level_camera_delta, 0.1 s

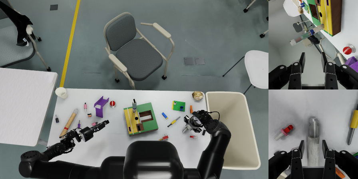R 389 1329 301, 0 100 0, -65 0 76, 43. L -182 1170 293, 74 33 58, -50 85 15, 38. Camera 1372, 0 91 41, 100 0 0

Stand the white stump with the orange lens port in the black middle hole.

R498512498500500500501 L500500500500500500501
